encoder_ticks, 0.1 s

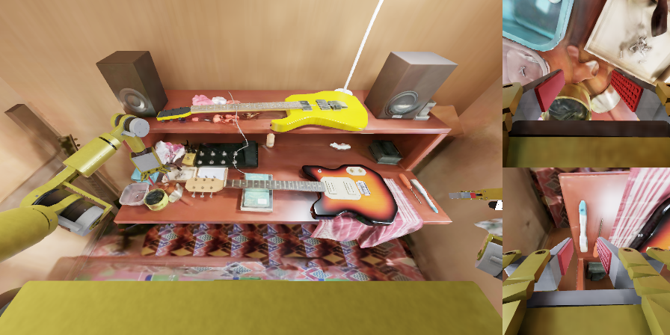R joints -73 47 -55 73 43 -89 -36, 447 -875 133, 50 0 -87, 1 100 0, 37. L joints -137 -76 126 -60 -35 95 -48, 581 458 57, 0 0 -100, 44 -90 0, 67. Torso joints 358. Base. Head 0 49. Camera 62 0 752, 66 0 -75, 0 -100 0
1221,2577,1419,2875,2532,1036,1634,37,493,1188,3484,1366,1655,3127,1501,67,358,0,0,2048,2048,2603

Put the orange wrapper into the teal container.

1221,2577,1419,2875,2532,1036,1634,38,506,1188,3484,1377,1658,3106,1516,69,358,0,0,2048,2048,2601
